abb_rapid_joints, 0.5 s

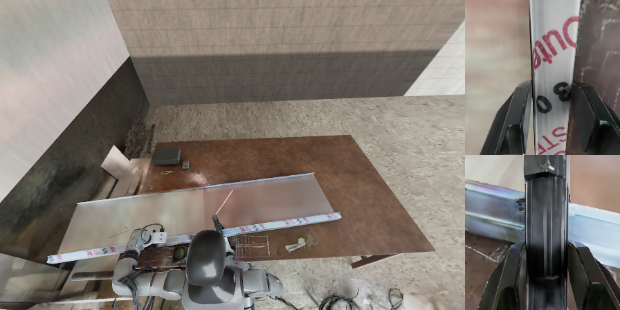R joints -15 -27 58 -37 33 32 -52, 209 -8 51, 83 30 -48, 36 -93 4, 28. L joints -2 92 -11 11 -9 -6 -62, 197 343 39, 7 -12 -99, -99 -11 -6, 30. Camera -69 -64 1052, 66 0 -75, -1 -100 0
T_ROB_R: MoveAbsJ [-14.7,-27.3,57.9,-37.5,33.2,32.3,-51.7], vmax, fine, tool0;
T_ROB_R: g_MoveTo 28.0;
T_ROB_L: MoveAbsJ [-2.3,91.7,-11.3,10.7,-9.3,-5.8,-62.2], vmax, fine, tool0;
T_ROB_L: g_MoveTo 29.6;

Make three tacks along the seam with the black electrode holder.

T_ROB_R: MoveAbsJ [-14.4,-27.7,58.2,-37.0,32.9,32.0,-51.4], vmax, fine, tool0;
T_ROB_R: g_MoveTo 0.0;
T_ROB_L: MoveAbsJ [-2.2,91.1,-11.4,10.9,-9.7,-6.3,-62.4], vmax, fine, tool0;
T_ROB_L: g_MoveTo 0.0;
